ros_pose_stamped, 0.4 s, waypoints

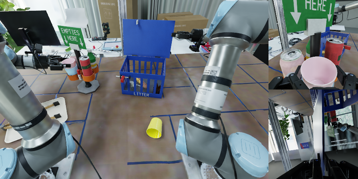R 675 -305 331, 15 99 2, -97 14 20, 13. L 578 329 228, 36 -89 -29, -92 -38 2, 76. Camera -144 -25 651, 73 -3 -68, -6 -100 -2
right_pose: {position: {x: 0.6749, y: -0.3050, z: 0.3307}, orientation: {x: -0.399, y: 0.574, z: 0.519, w: 0.491}}
right_gripper: {position: 0.0133}
left_pose: {position: {x: 0.5778, y: 0.3294, z: 0.2279}, orientation: {x: 0.670, y: -0.440, z: 0.492, w: 0.339}}
left_gripper: {position: 0.0755}

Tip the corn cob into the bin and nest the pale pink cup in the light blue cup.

right_pose: {position: {x: 0.6750, y: -0.3052, z: 0.3306}, orientation: {x: -0.399, y: 0.574, z: 0.519, w: 0.492}}
right_gripper: {position: 0.0130}
left_pose: {position: {x: 0.5772, y: 0.3290, z: 0.2209}, orientation: {x: 0.671, y: -0.439, z: 0.492, w: 0.340}}
left_gripper: {position: 0.0352}
